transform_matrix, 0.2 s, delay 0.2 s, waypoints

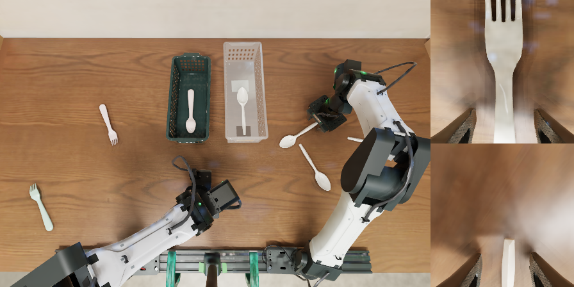R 420 -342 13, -3 5 -100, -83 -55 0, 41. L 165 36 15, 16 2 -99, 0 -100 -2, 50. Camera 147 -6 750, 27 0 -96, 0 -100 0
right matrix: 0.553 -0.833 -0.032 0.420 -0.831 -0.554 0.054 -0.342 -0.063 -0.003 -0.998 0.013; gripper: 0.041
left matrix: 0.987 0.000 0.162 0.165 -0.003 -1.000 0.017 0.036 0.162 -0.018 -0.987 0.015; gripper: 0.050

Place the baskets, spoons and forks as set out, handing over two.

right matrix: 0.535 -0.841 -0.080 0.413 -0.839 -0.540 0.062 -0.340 -0.096 0.034 -0.995 0.008; gripper: 0.040
left matrix: 0.986 -0.001 0.164 0.170 -0.003 -1.000 0.014 0.029 0.164 -0.014 -0.986 0.099
